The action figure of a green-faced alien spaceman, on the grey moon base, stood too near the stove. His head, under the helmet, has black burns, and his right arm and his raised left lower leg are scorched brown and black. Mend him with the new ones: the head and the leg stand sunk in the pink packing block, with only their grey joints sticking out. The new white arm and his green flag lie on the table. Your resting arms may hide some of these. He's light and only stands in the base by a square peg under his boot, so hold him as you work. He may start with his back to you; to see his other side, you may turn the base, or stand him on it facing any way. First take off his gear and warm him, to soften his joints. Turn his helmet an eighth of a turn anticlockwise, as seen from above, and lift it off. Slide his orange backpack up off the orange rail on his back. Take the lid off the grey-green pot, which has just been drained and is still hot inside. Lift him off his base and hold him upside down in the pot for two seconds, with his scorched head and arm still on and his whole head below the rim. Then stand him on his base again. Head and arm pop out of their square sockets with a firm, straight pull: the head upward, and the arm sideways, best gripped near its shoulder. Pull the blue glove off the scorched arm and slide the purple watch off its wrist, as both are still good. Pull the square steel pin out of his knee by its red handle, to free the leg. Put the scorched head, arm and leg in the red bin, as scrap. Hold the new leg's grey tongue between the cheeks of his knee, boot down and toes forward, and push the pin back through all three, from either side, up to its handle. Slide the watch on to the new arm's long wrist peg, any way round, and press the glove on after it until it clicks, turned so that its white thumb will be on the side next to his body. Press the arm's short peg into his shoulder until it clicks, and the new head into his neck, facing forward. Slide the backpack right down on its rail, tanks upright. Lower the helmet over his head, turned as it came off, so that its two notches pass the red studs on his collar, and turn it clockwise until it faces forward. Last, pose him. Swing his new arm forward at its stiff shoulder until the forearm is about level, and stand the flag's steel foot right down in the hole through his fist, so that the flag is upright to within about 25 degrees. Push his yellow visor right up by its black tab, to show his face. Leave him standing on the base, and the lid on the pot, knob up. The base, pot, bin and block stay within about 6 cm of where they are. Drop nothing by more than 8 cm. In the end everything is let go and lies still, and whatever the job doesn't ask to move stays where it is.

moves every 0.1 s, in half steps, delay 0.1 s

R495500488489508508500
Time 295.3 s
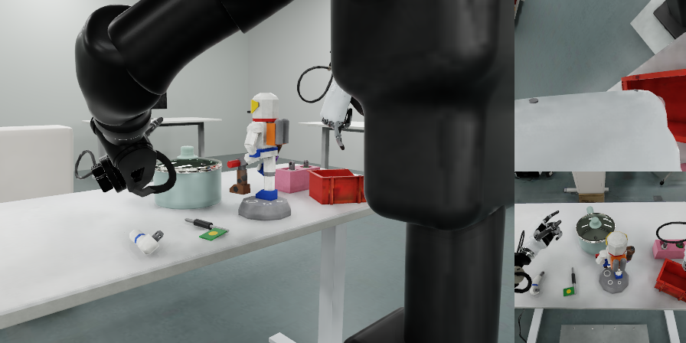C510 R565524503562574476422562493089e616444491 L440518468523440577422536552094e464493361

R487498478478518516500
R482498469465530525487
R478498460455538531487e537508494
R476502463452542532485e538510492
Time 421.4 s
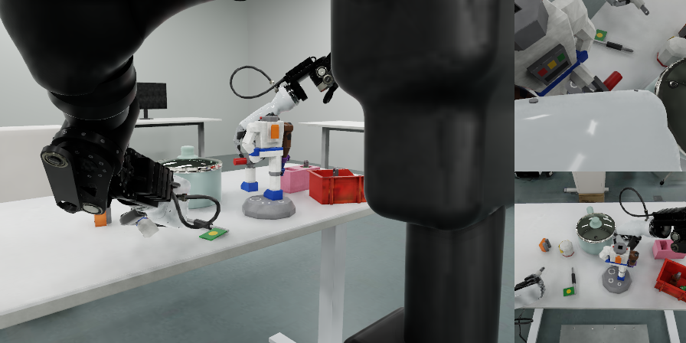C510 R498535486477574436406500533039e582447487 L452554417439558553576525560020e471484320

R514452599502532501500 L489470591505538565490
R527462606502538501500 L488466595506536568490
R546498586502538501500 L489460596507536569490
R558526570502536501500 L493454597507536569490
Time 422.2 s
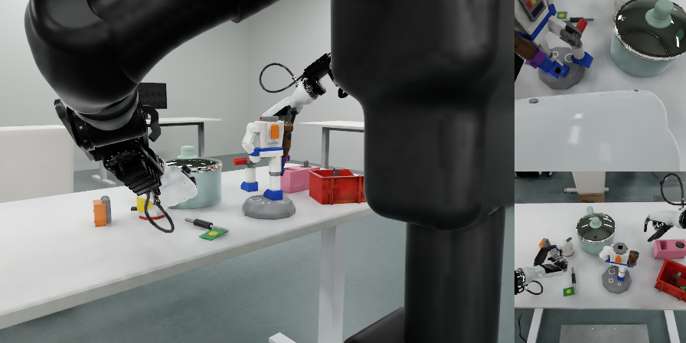C510 R510532512455574450425499566039e592445490 L449538453452491587539587530020e464489342

L525428591515534571490
L530424592516534569490
L550428586515536566490
L566432581516540565490
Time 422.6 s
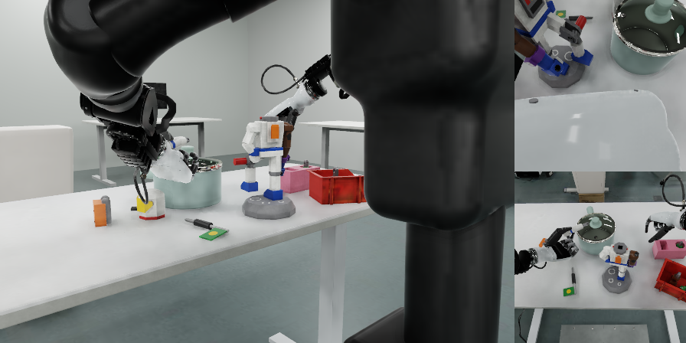C510 R510533513455574450426500567039e592445490 L455524471486465593500594535020e461487355

L584442572515544564490
L594448566515544564490
L599458557513546563490
L596464549513546563490
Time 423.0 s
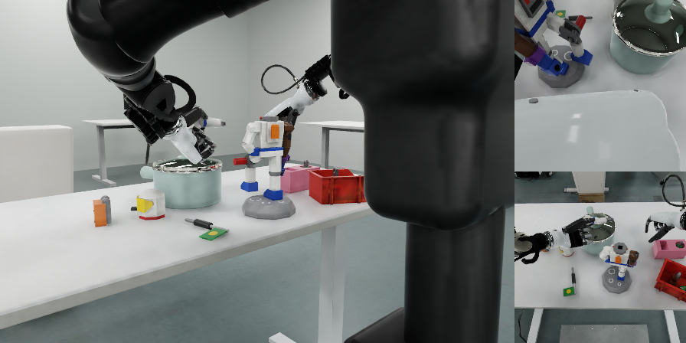C510 R510533513454574450426499567039e592445490 L472514485533461586471582549020e460481368

L590472539513544563490
L588478534511544562490
L578488527510544564490
L573492524509542565490
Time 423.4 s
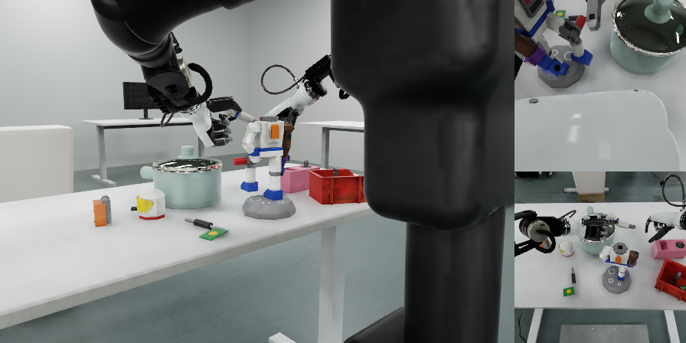C510 R510533513454574450426499567039e592445490 L490510492572479566457561567020e462474381

L560498519508540567490
L553498516508542567490
L535502516507540569490
L526502515507538571490
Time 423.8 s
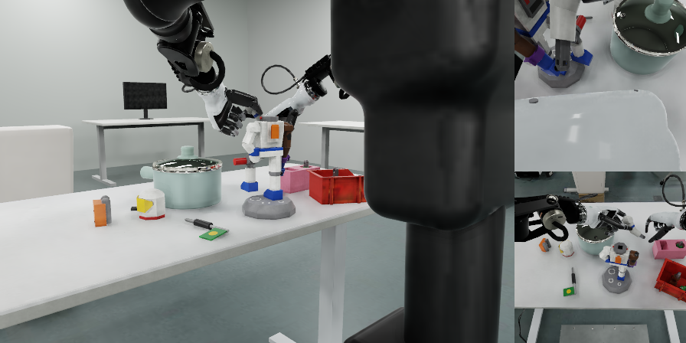C510 R510533513454574450426499567039e592445490 L502511495590517541456535583020e467464391

L512502513506536573490
L503502513503534573490
R503490495493510501500 L491498513503526564490
R504480488485518503500 L486492513503522555490
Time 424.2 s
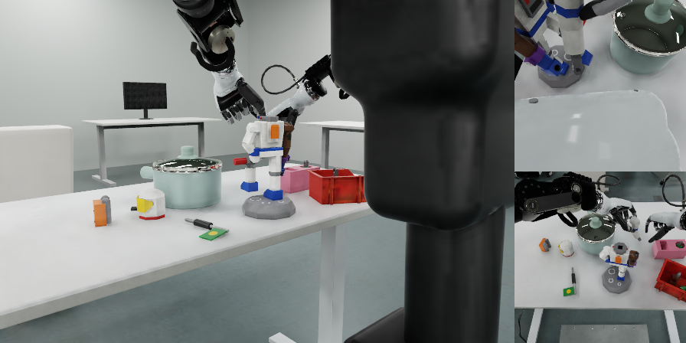C510 R510533512454573450427500568039e593445490 L503513497578560520466513593020e473454399

R507458481472538506500 L489494508501512532490
R511442474460554509500 L496494507500506513490
R511436470454558510505e548482502 L496498503
R511438474454560510505e542484501 L498496504
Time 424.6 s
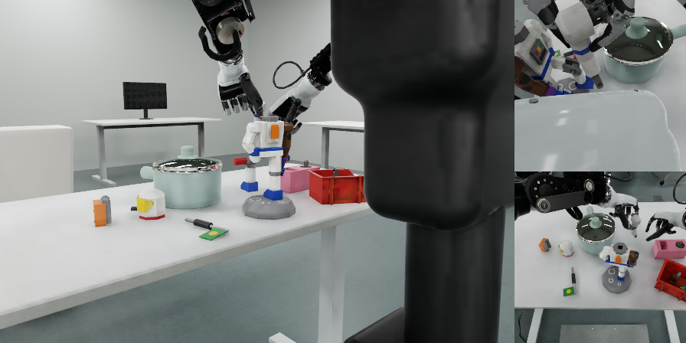C510 R511524506435558451450516585040e598441490 L502512498566574514472506596020e477449402

R511448479454560510505
R504448479454560510500
R499454484454560510500
R498458486454560510500e504478493
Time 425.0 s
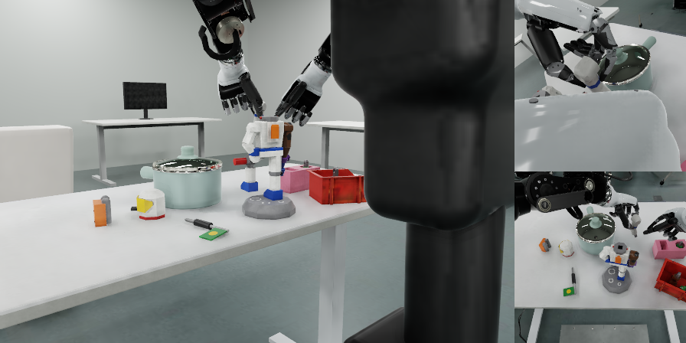C510 R511513501413537469488546588042e603439490 L501512498566574514472506596020e477449402

R495464488454562510500e497478492 Le495508497
R485456490458560512500 Le495508497
R488472492464548509500
R495486497470538505500 L496502498
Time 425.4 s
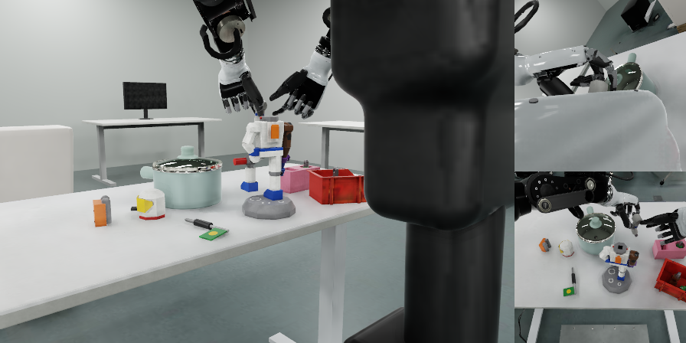C510 R510505498403525500518573566042e603437490 L502511498565575514473506596020e477450402

R497494501485520503500e496488495
Re496484494
R495488502
R497494501
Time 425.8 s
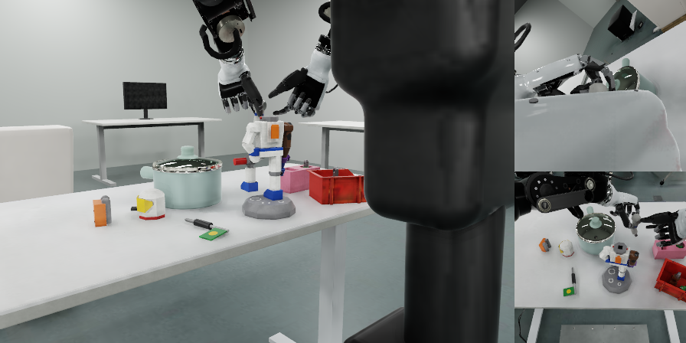C510 R510505497403524510525579555042e603436489 L502511498565575514472506596020e477450402

hold
R498496504
R498496504
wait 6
R490504502
R480508503498502499500
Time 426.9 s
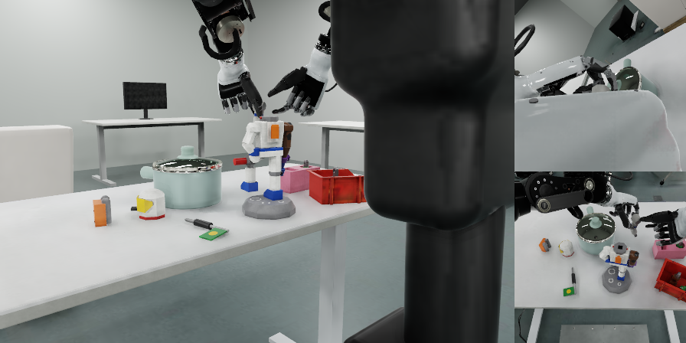C510 R509504498403523510524579556042e602436489 L501512498565574514472506596020e477450402

R470510501
R468510497e457486487
R472510497e459480484
R468496497
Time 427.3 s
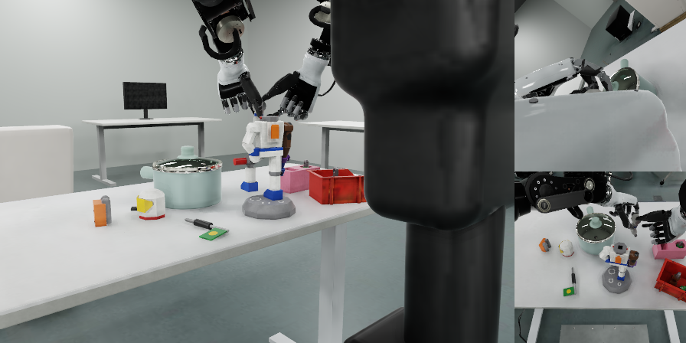C510 R505507499404524511526580554042e597435488 L501512498565575514472506596020e477450402

R481498497502500501460
R493502496500500500460
R499502497500500500475
R499502497500500500475
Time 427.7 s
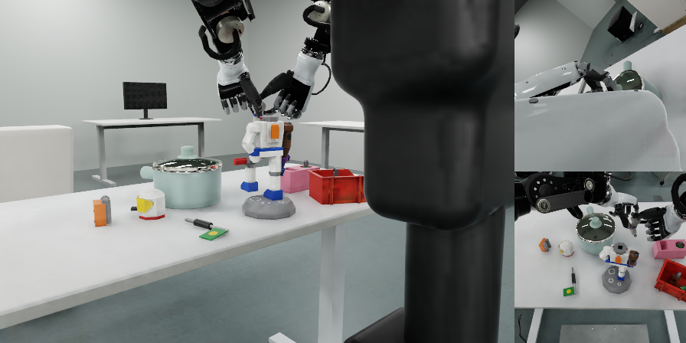C510 R502506499403524511526579555028e594434487 L501512498565574514472506596020e477450402

R499502497500500500475
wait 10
L502498501500500500527
L502498501500500500527
L502498501502500501518
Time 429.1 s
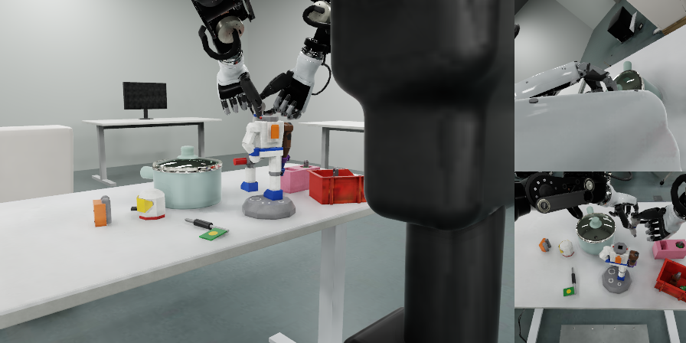C510 R501506499403524511526579555027e593434487 L501512498565574514472506596028e477450402

R501498503500500500478 L496504498500498500505
R501498503500500500478 L494506499
R501498503500500500478 L494506499
L494506499
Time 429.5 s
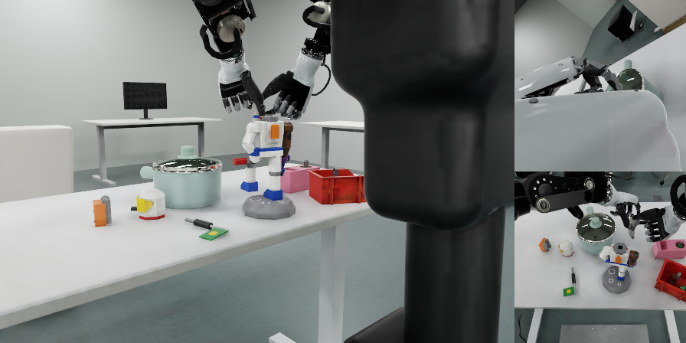C510 R501507498403524510525579555026e593434487 L502511498566574515472505596037e476450401

R501498503 L493506496
R501498503 L493506496
R500498504 L475506492
R500498504e489476486 L457504487
R503500504504498500490e487470482 L453506487
R493488501511492501490 L458506490
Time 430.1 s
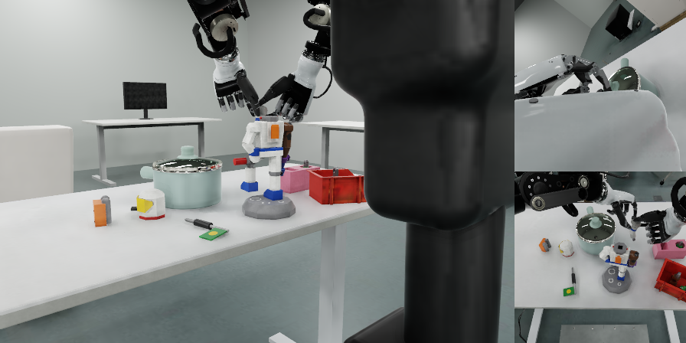C510 R502507499403524510526579556026e592432486 L498510497566573515473505596037e475450400

R504510502525474495490 L472508493
R511528501539458489490 L484508496
R514538498546450485490e472480479 L490508497
R513540497550444485490e467482476 L490508497
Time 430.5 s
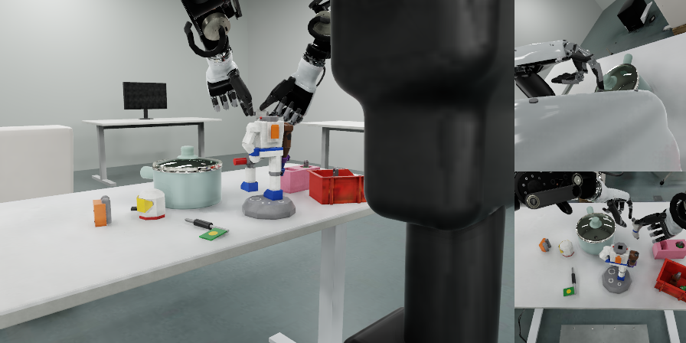C510 R505513500405531493514561578026e589429483 L495510497566573515472505596037e474450399

R507538495552440486490 L491508495
R508542497550442485490 L491510495
R509550500550444485490 L493506496
R507552499552444486490 L495506497
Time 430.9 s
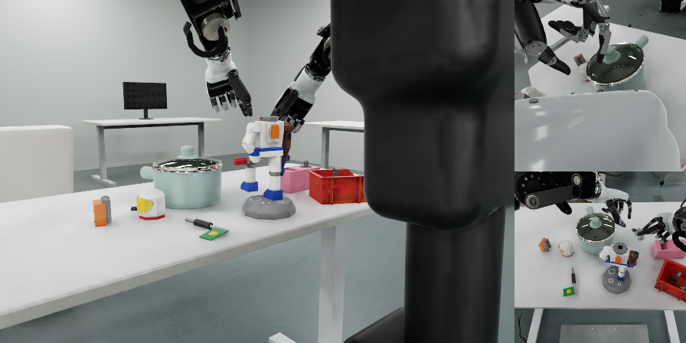C510 R507521501416546472485531594025e583429480 L495510496566574515472505596037e474450399

R506560501551444483490 L496506500
R504562500551442483490 L496506500
R500564504551442483490 L496506498
R500568504550444485490 L496506498
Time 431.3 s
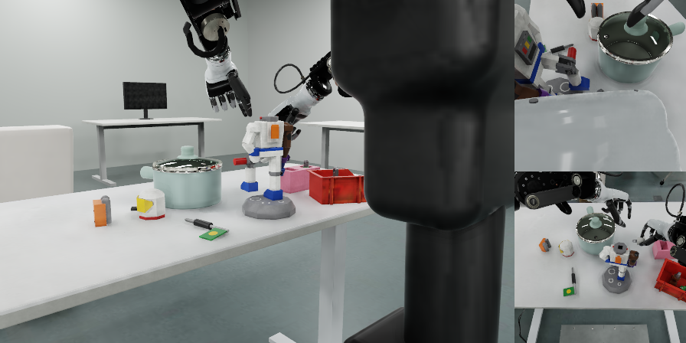C510 R509532502437568462448499585025e573434477 L495510496566574515472505596037e474450399

R497570505550444485490e473570509 L496506498
R498576504551444483490e507580535 L496506498
R504576522552448486490 L496506498
R508580529555446485490e513592527 L496506498
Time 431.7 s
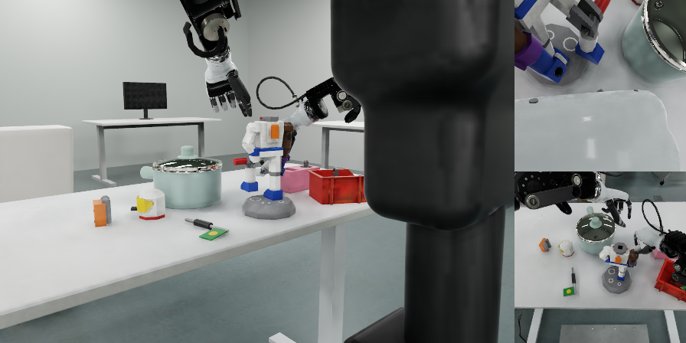C510 R507547503462588471415479548025e568448479 L495511496566574515472505596038e474450399

R506572519534468490490e511578519 L496504498
R508560511511492497490
R507540504
R502524501
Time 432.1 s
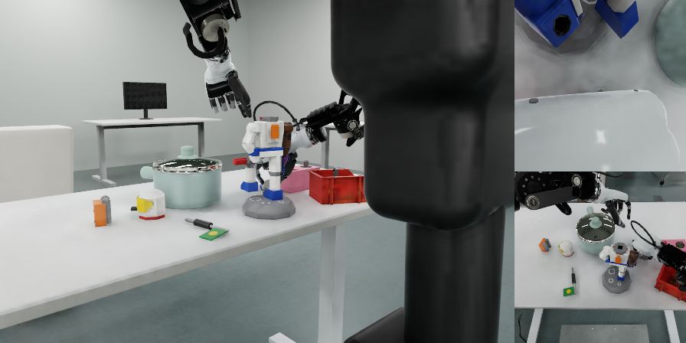C510 R508557506469593480408477531025e570459482 L494511496566574515472506596038e474450399

R499510502e517516511
R503506499e519510512
R512506508
R510506507
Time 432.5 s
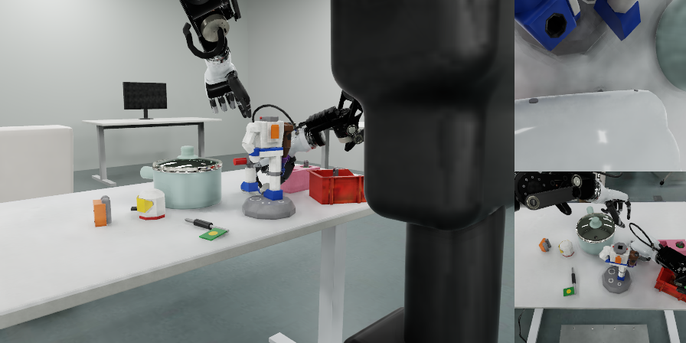C510 R507559505468593479408475531025e572462483 L494511496566574515472506596038e474450399

R509506505
R509506505
R509506505
R509506505
R509506505
R509504505
R509504505
R507506504
R507506504
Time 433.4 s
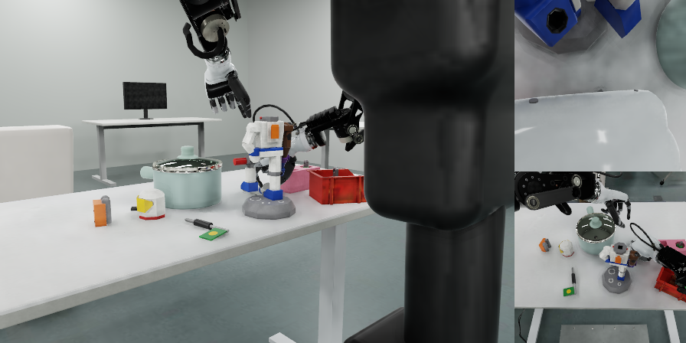C510 R507559505468593480408475531025e572462483 L494511496566574515472506596038e473450398

R507504504
R507504504
R507504504
R505504503
R505504503
R505504503
R505504503
R505504503
R505504503501500498527 L499490488504498493500
R505504503501500498527 L498480479506496488500
R505504503501500498519 L494464454514490469505
R497496501499500502505e526506515 L494452436520486456505
R503480504e537494524 L485470423523484451506
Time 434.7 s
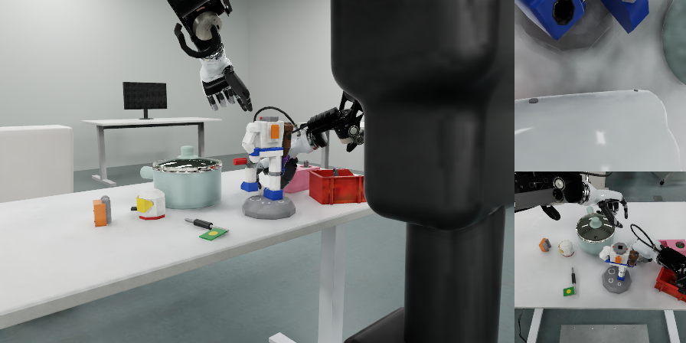C510 R508560505470593479408477530042e573462484 L494506490575562523468503595039e466450389

R521468520 L488488422524486449505
R516454513491504504500 L487522424519486454506
R510446503482504509500 L489538434517486457505
R514444489458510517500e594482537 L493552438516488461500
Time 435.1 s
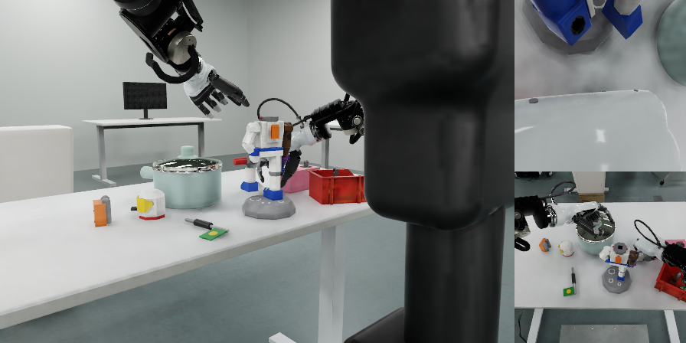C510 R511553505468591473408478533042e583459488 L492506474588525540458500591043e456460368

R516442477439516523500e618500538 L493560443515488463500
R541452490433522522500 L495552457510492471500
R537452481433522526500 L496540469507494481500
R532450473437524531500 L496518487505496489500
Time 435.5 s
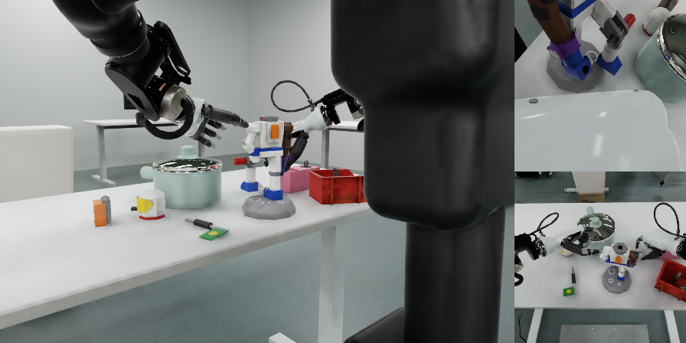C510 R513542498451566443416481550042e599458493 L491515465589504546454501589043e456470361

R534452468439526532500 L498508495
R534450464440530534500e591538493
R534448464443532536500e590544486
R542456457446534535500
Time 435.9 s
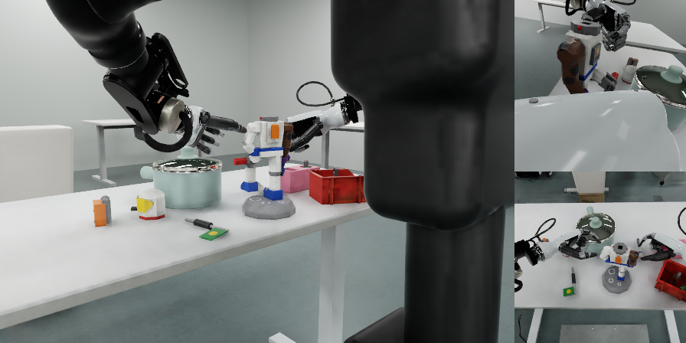C510 R516529490428521434431488572042e616463493 L490517464588501548452502588043e456472360

R540454453450536535500
R529466461464528527500
R523480473477520518500
R510490489491510509500e536538478
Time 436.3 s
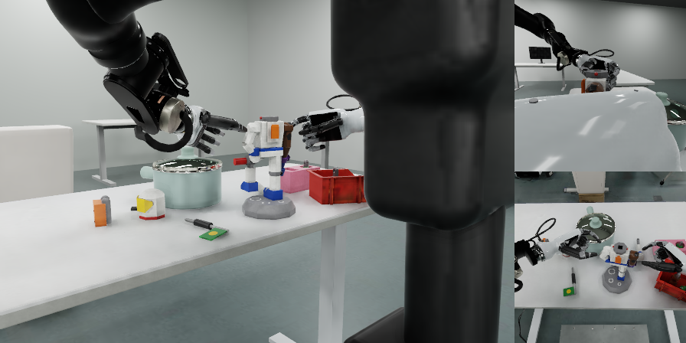C510 R522518482415485449449497586042e627471489 L491517464588501548452502588043e456472360

R517522493493504496500
R505506503
R500498504
R500498504
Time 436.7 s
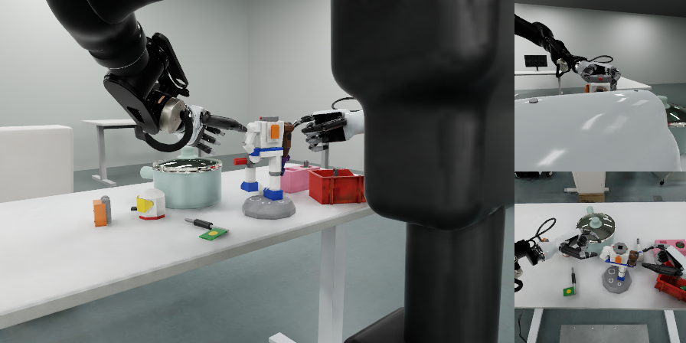C510 R523519481414482452452500587042e631475487 L491517464588501547453501588043e456472360

R500498504
R498498504
R498498504
R500498504
R500498504
R498498504
R498498504
R498498504
R500498504 L511502505
R500498504 L522502509503500499500
R498498504 L534500513
R498498504 L537500515
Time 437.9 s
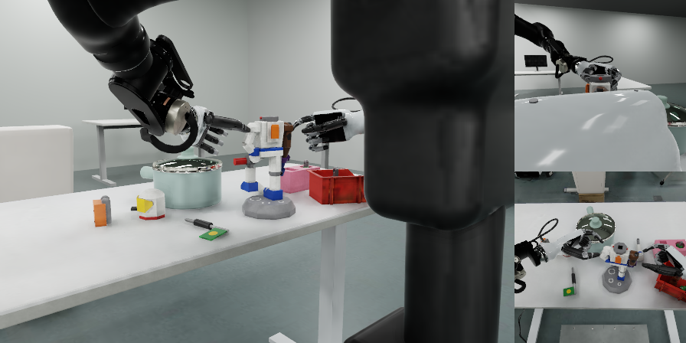C510 R523519481414482452452500587042e631475487 L493517465588500548452501588043e456473361

R498498504 L526500511
R498498504 L514498507
R498498504 L507498504500502500460
L504498502500502500460
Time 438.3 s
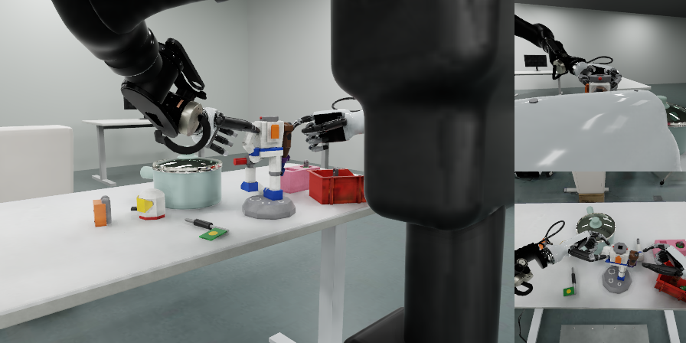C510 R523519481414482453452500588042e631475487 L497518467588499548452501588034e457475363

L502498501502500501477
L500498500502500501478
L499498502502500501478
hold
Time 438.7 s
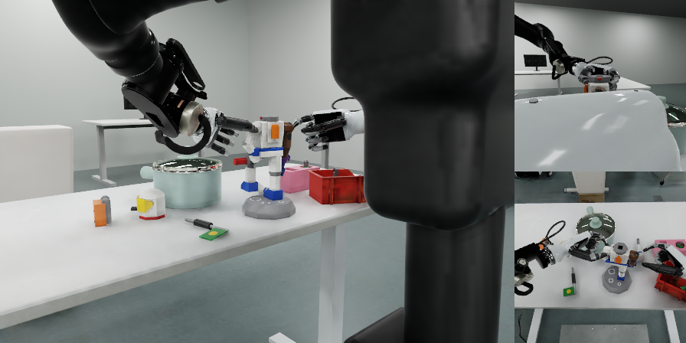C510 R523519481414482453452500588042e631476487 L498518467588499547453501588026e457475363

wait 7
R490498493497500501500
R482498486495500502500
R474494480
R473496477e497536489
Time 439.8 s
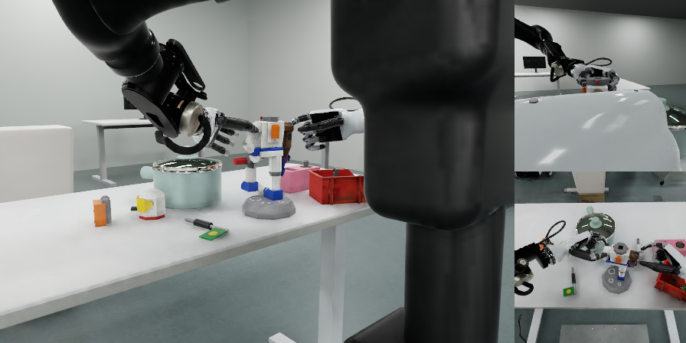C510 R520518480414480453452500588043e629478487 L498518467588499547453501588026e457475363

R479500480
R488508480
R492500489498500499460
R496498494499500502460e504512493
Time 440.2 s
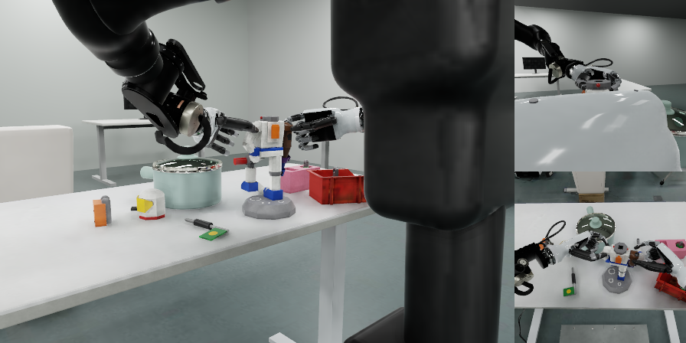C510 R516518477414480453452501588024e628482486 L498517467588499547453501588026e457475363

R499502497499500502478
R502504496500498500479
R502502496498498499478
hold
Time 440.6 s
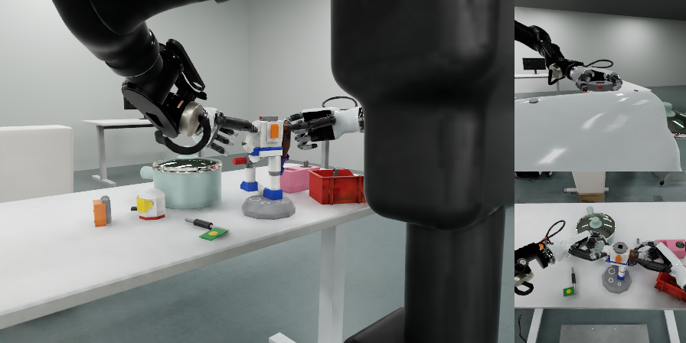C510 R516517477414480453452501588025e629483485 L497517467588499547453500588026e457475363

hold
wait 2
R503502499
R504502500
R509502505
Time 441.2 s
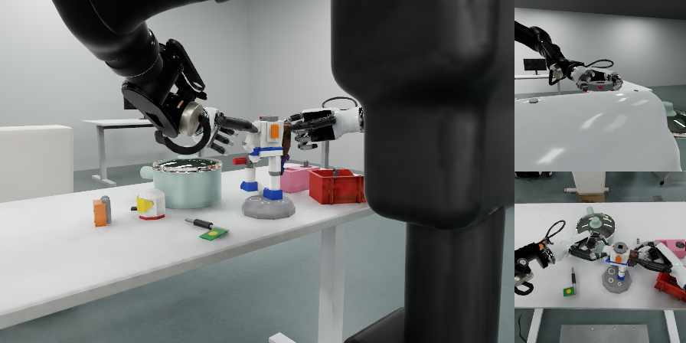C510 R517518477414479453452501588025e629483485 L497517467588500547453500588026e457475363

R516502508e527512482
R520502513e534514477
R525508513 L498504499
R521508511 L499504497
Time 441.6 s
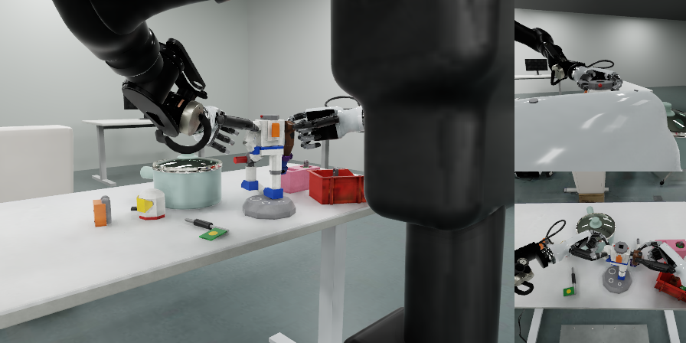C510 R519517478414479453451501587025e633484483 L498517467588499547453500588026e457475363

R521506511
R512502508e517506489
R504500505e510508489
R504508497
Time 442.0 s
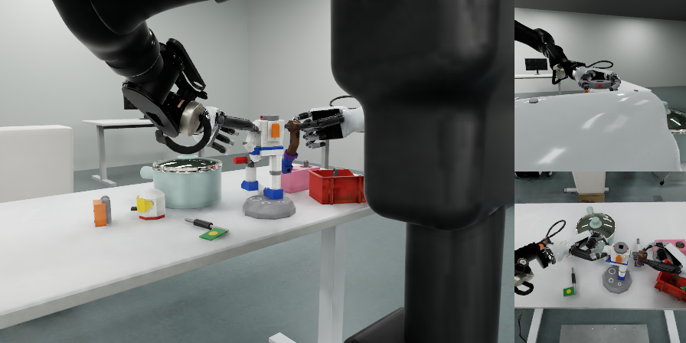C510 R522518480414480453452501588025e637484481 L498517467588499547453500588026e457475363

hold
hold
hold
R498488513495506502490 L500502500499500502527
R497478523487512503490 L500500500499500502527
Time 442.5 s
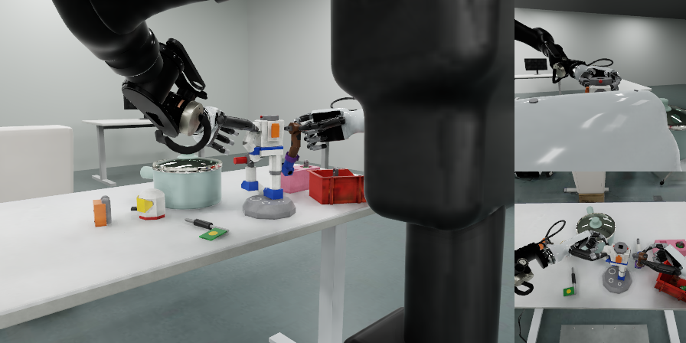C510 R522518480414479454452502588025e637484481 L498517467588499547453500588026e457475363

R487452538468518506490 L500500500498500499519
R478432552453522509490e503508495 L500498500500500500505
R453418548449514512490e481518502 L486498493
R435424539444506512490 L472498485
